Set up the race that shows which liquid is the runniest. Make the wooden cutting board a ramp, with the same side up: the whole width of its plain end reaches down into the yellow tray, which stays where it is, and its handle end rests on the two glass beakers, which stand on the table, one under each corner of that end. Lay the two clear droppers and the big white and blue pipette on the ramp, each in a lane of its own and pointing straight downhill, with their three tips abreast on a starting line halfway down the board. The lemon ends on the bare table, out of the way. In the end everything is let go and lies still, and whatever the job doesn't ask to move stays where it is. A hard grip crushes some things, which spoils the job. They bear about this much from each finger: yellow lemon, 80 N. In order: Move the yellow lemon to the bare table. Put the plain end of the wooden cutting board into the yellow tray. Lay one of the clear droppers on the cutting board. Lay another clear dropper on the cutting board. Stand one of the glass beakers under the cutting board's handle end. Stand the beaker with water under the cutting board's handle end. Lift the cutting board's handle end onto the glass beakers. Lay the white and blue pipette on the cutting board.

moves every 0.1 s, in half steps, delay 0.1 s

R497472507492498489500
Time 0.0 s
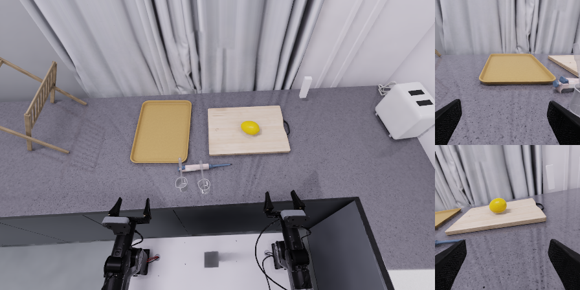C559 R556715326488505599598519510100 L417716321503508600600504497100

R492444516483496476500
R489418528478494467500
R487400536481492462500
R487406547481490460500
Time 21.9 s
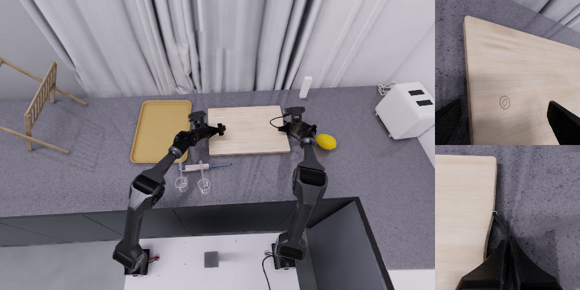C559 R584737418496577563600500506006 L494730411546563562587453483100

R499472497
R500474500
R500474500
R502474501
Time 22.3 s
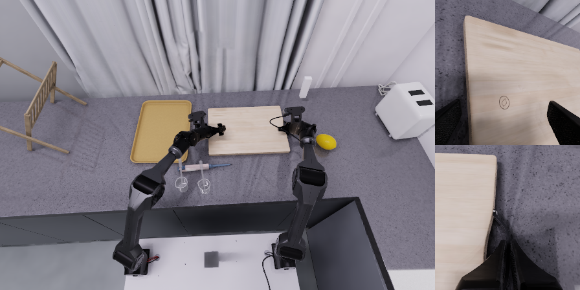C559 R584737418497579562600500506006 L494730411546563562587453483100

R501474503
R501474503
R501474503
R500476504
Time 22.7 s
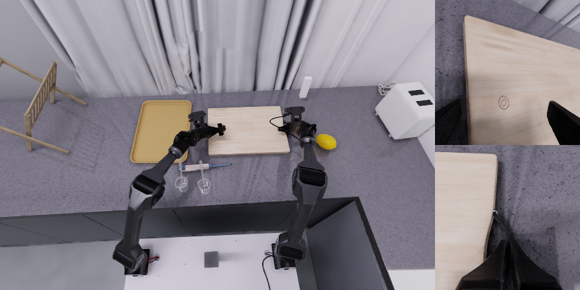C559 R584737417496579561600500506006 L494730411546563562587453483100

R494480504504500502495 L504494500
R488484503504498502495 L510490498501500498500
R485486504503498504495 L514490498502500496500
R484486501505498504495 L515492496
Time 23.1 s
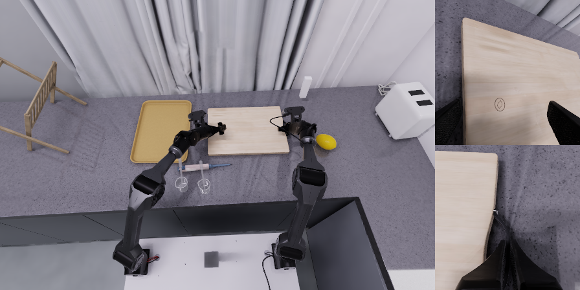C559 R583737417496580560600500507006 L495729412547562563586452484100

R478488500502496505495 L520490496504502497500
R476490500502496505495 L522488495
R478490500502496505495 L520488494
R478490500502496505495 L520488494
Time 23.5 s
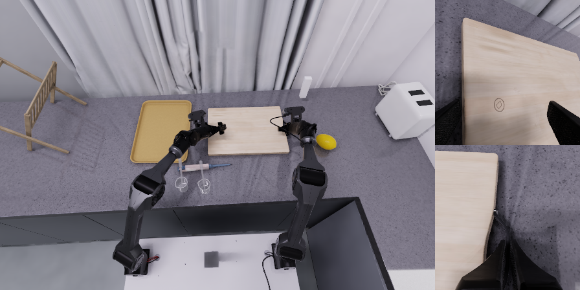C559 R583737417495580560600501507006 L495729412547562563586451484100

R478490500502496505495 L520490494
R477490502502496505495 L520490494
R477490502502496505495 L520490494
R477490502502496505495 L520490494
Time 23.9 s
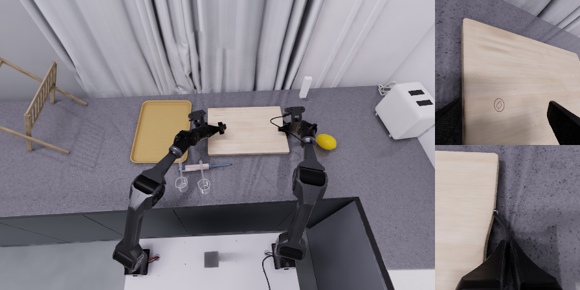C559 R584737417495580560600501507006 L495729412547562563586451484100

R477490502 L519490493
R478490500 L517490493
R479492501 L517490493
R479492501 L516490494
